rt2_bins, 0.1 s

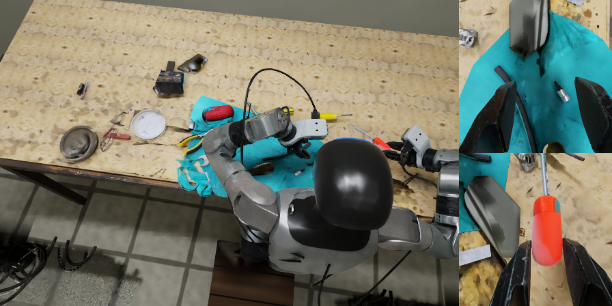R 258 -219 81, 43 63 -65, 83 -56 1, 23. L 216 10 104, 1 -63 -78, -100 -8 5, 45. Camera -138 174 860, 38 5 -92, 14 -99 0

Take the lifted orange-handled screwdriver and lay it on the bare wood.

0 123 105 127 126 132 108 255 126 129 125 129 127 133 117
